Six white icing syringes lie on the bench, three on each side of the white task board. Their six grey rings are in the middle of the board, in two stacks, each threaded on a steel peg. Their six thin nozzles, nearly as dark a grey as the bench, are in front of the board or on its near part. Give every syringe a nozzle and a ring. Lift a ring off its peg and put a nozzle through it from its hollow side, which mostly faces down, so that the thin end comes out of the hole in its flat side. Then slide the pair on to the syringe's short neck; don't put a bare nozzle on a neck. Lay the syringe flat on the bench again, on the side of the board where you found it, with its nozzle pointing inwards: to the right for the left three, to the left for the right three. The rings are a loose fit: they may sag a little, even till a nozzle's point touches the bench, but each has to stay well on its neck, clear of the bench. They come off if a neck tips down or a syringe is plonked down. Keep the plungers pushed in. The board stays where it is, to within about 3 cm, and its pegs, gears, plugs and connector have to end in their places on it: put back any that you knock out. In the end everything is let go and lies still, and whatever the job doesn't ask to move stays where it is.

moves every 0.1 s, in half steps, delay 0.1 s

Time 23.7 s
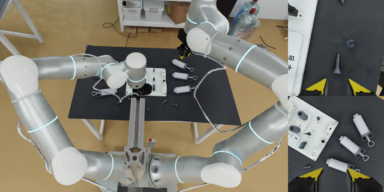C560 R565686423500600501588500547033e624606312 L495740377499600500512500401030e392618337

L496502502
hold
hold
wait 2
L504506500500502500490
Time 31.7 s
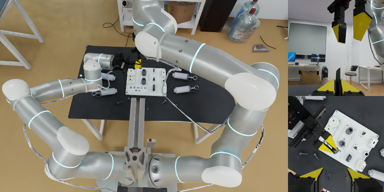C560 R503680410500600501589500547033e588603318 L501698415596485479478500402006e351680349

hold
R498506504498500500485
R496512506498500500485
R493524516500500500491
R487534523
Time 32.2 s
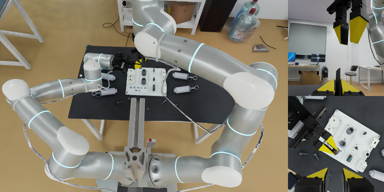C560 R502681410500600500588500547019e587604319 L501698415596485479478500402006e351680349

R489540523
R493540522
R499526518
R503522514
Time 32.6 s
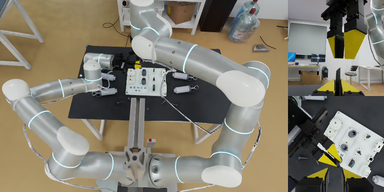C560 R499688413500600500588500547019e584606322 L501698415596485479478500402006e351680349

R503520510
R504520508
R504516504
R504512504
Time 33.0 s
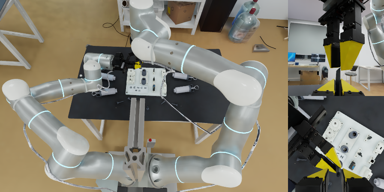C560 R498692415499600500588501547019e583606323 L500698415596485479478500402006e351680349

R504512504
R506514504
R506516504
R506514504
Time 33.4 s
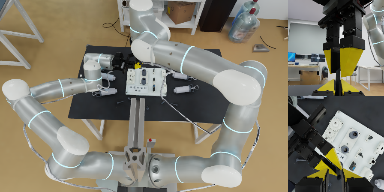C560 R498693415499600500588501547019e582607323 L500698415596485479478500402006e350680349

R506512504
R506508506500500498481
R506504506500502500481
R502504502500500500493
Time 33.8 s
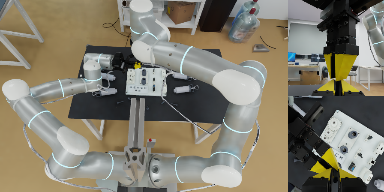C560 R499695415500600500588500547007e582607324 L500698415596485479478500402006e350680349

hold
hold
L502498498
L502498498
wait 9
L502498498500500500529
L502498498500500500529
L502500498500500500520
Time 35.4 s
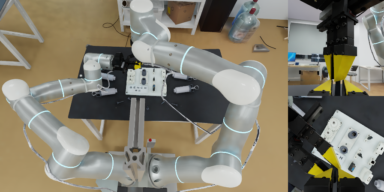C560 R499695415500600500588500547005e582607324 L501698415596485479478500402023e350680349

L498502502
hold
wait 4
L482504505
L468506508
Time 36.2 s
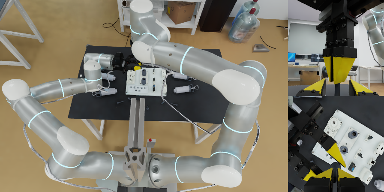C560 R499695415500600500588500547005e582607324 L500697414596484478478500402034e350680349

L449512517500494506500
L439512521501488512500
R505510490 L453506515503484522500
R513520481 L470496506506480528500
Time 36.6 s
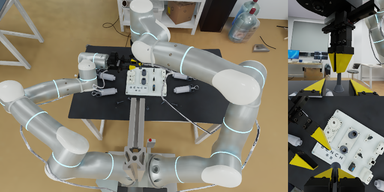C560 R499696415500600500588500547005e583607324 L492699418598490484484499401034e346675344

R526536465498494500496 L484488495506482528500
R534546456498490500496 L493484488503486526500
R532544456498490498496 L497486490503490520500
R532546454498484498496 L498488492503490520500
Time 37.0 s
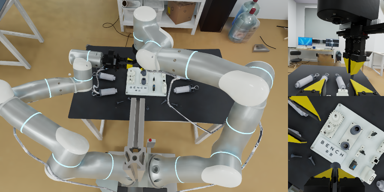C560 R502702409499600500586501551005e588605322 L487699420600509497497499400034e344662337

R531550452500476498496 L494494496501488522500
R533550450498478498496 L494492494501488522500
R533554450496476498496 L494492494501488522500
R532556454498474500496 L494494494499488522500
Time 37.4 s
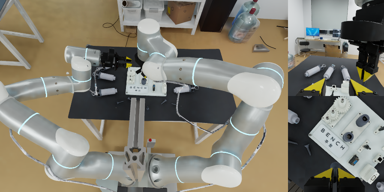C560 R508711401500600500577500564005e594604320 L485698420597524507508498400034e346652333

R530554456498476500496 L496492494499488520500
R528560456498476498496 L494494496499488522500
R524566463498474498496 L494494496499486524500
R524564465498476498496 L492494498499488522500
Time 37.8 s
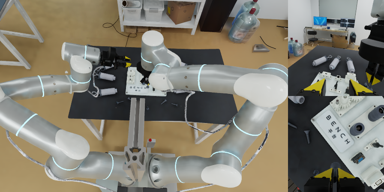C560 R512722395499600501564500577005e599605321 L484697421591538516518498402034e349642329

R524568467498476498496 L494496496497488520500
R522570469498474500496 L488498505497486522500
R522568469496478498496 L488494505499488522500
R522568471496482498496 L486492509497484524500
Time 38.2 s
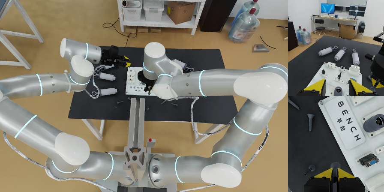C560 R515734390499600501548500588005e601607323 L482697420583552522528498404034e354632325

R517562479498484498496 L484492509495482524500
R517550483498488498496 L486492509499488520500
R511540489498494498496 L483492511495486522500
R508534494 L481494511491482527500
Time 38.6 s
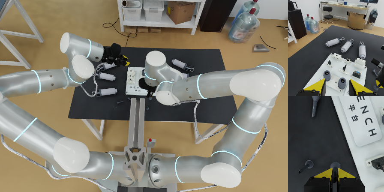C560 R517744386499600500539500592005e600609327 L480696420571565528539497408034e360624320

R506524496 L485486515499488518500
R506522498 L485484515497488518500
R504520500 L484494507489484521500
R506520500 L491484513497490516500
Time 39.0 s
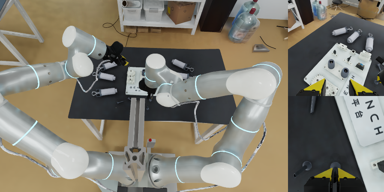C560 R517748386499600500538500593005e598610328 L477696421557576529549497413034e365618316

R506516498 L491486513497490516500
R504510500 L488494509491486519500
R502508500 L493486510493488518500
R502506500 L493484512493488516500
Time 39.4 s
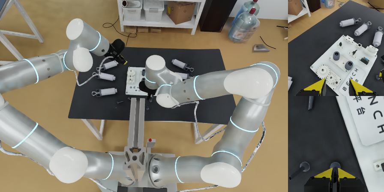C560 R518750385500600500538501592005e597611329 L475695422545585529557497418034e369614314

R502504500 L493486510491488517500
L493488510491488517500
L499488510497494510500
L504490508
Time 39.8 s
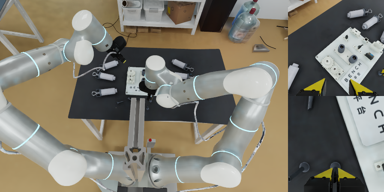C560 R518751386500600500538501592005e597611330 L473694423533591526565498424034e373611314

hold
hold
hold
R502500500500498500526 L494498500493490510500
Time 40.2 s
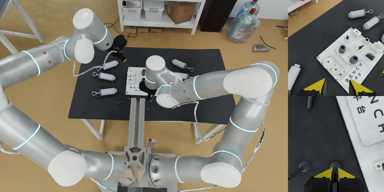C560 R518751386500600499538501592005e597611330 L473693423532591526565499424034e375611314

R502500500500498500526 L488496503483480521500
R500488500500500500518 L493482510483482521500
R500476502 L493476514483482521500
R498456504502496500500 L489482515481480521500
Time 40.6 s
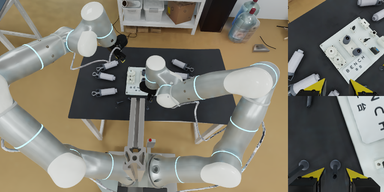C560 R519750385500600499538501592029e598611329 L470694422517597516574498433034e380609316

R498442504502490502500 L491482517481480519500
R504446504502480504500 L493484516483482515500
R512458503502474504500 L491484517487484513500
R522476503502470502500 L489486515492490506500
